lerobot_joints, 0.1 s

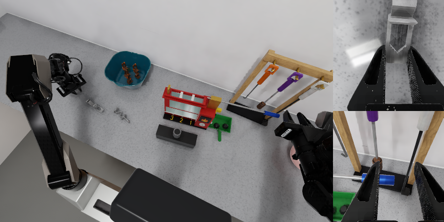R joints 5 96 -56 -31 5 -3, 479 -277 270, 93 20 -30, 21 -98 -1, 39. L joints 37 130 -85 29 -2 -32, 331 614 24, 9 21 -97, 93 -38 0, 22. Camera 128 4 727, 38 18 -91, 42 -91 0
{"right_j1.pos": 4.6, "right_j2.pos": 95.8, "right_j3.pos": -55.8, "right_j4.pos": -31.1, "right_j5.pos": 4.7, "right_j6.pos": -3.1, "right_grip.pos": 39, "left_j1.pos": 37.1, "left_j2.pos": 130.3, "left_j3.pos": -84.7, "left_j4.pos": 29.3, "left_j5.pos": -2.0, "left_j6.pos": -31.9, "left_grip.pos": 22}

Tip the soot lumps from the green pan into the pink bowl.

{"right_j1.pos": 9.0, "right_j2.pos": 95.2, "right_j3.pos": -51.2, "right_j4.pos": -32.7, "right_j5.pos": -0.3, "right_j6.pos": -2.2, "right_grip.pos": 39, "left_j1.pos": 36.4, "left_j2.pos": 130.7, "left_j3.pos": -86.9, "left_j4.pos": 31.2, "left_j5.pos": 0.4, "left_j6.pos": -41.9, "left_grip.pos": 0}
